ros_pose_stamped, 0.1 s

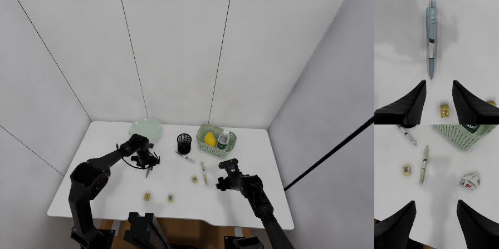R 244 -241 183, 44 16 -88, 35 -94 0, 59. L 332 145 73, -8 -4 -100, -8 -100 5, 36. Camera -83 -67 965, 63 2 -78, 5 -100 2
right_pose: {position: {x: 0.2442, y: -0.2410, z: 0.1825}, orientation: {x: -0.955, y: -0.171, z: -0.237, w: 0.041}}
right_gripper: {position: 0.0594}
left_pose: {position: {x: 0.3321, y: 0.1447, z: 0.0733}, orientation: {x: 0.998, y: -0.043, z: -0.037, w: 0.021}}
left_gripper: {position: 0.0359}

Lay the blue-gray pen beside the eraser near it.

right_pose: {position: {x: 0.2444, y: -0.2410, z: 0.1824}, orientation: {x: -0.955, y: -0.172, z: -0.237, w: 0.041}}
right_gripper: {position: 0.0604}
left_pose: {position: {x: 0.3498, y: 0.1599, z: 0.0790}, orientation: {x: 0.997, y: -0.057, z: -0.041, w: 0.039}}
left_gripper: {position: 0.0372}
